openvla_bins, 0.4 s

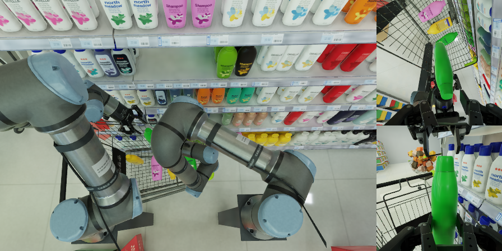R -159 77 1207, -87 -18 46, 38 -84 39, 45. L -217 10 1112, 61 50 61, 40 -86 31, 53. Camera 948, -1 -37 -93

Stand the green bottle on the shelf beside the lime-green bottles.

141 94 103 123 143 161 15 128 128 128 128 128 128 155
